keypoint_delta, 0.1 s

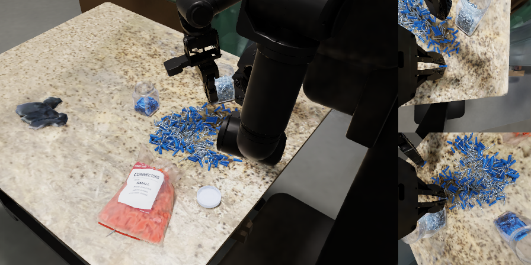R 43 848 996, 15 99 5, -32 0 95, 7. L 174 848 890, 18 95 24, 80 0 -60, 6. Camera 898, 0 71 71, 100 0 0

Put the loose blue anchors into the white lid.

R500499500498500503501501494 L496496492494500502500500496
